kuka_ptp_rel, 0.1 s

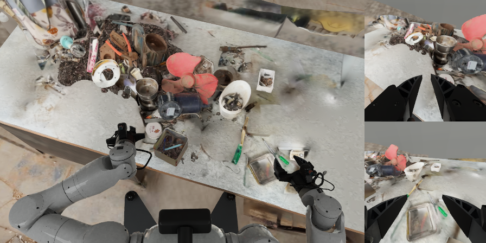R joints 24 55 -29 -128 57 29 23, 322 -415 183, 87 18 -46, 17 -98 -7, 80. L joints 38 -22 -29 -133 -113 15 78, 462 235 191, 76 13 -64, 18 -98 0, 29. Camera 4 10 1219, 43 -1 -90, 0 -100 1

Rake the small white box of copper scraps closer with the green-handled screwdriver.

R: PTP_REL {A1 2.91, A2 -0.34, A3 -4.62, A4 -0.06, A5 0.65, A6 -0.08, A7 -5.88}
L: GRIP(30.0)
